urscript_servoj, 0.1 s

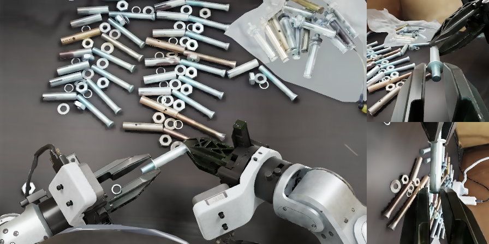R joints -24 -30 17 -6 -40 -29 42, 270 -13 90, 38 79 -48, 49 27 83, 10. L joints -3 43 -28 -12 -29 -14 -22, 240 39 94, 59 -80 -9, -80 -60 1, 16. Camera 85 -19 759, 31 3 -95, 9 -100 0
servoj([-0.4250, -0.5177, 0.2995, -0.1116, -0.7019, -0.5089, 0.7404]) # right
rq_move(223) # right
servoj([-0.0499, 0.7489, -0.4801, -0.2165, -0.5033, -0.2361, -0.3870]) # left
rq_move(206) # left

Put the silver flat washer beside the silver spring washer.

servoj([-0.4273, -0.5172, 0.2989, -0.1106, -0.6999, -0.5118, 0.7425]) # right
rq_move(255) # right
servoj([-0.0317, 0.7592, -0.4759, -0.2142, -0.5057, -0.2565, -0.3942]) # left
rq_move(222) # left
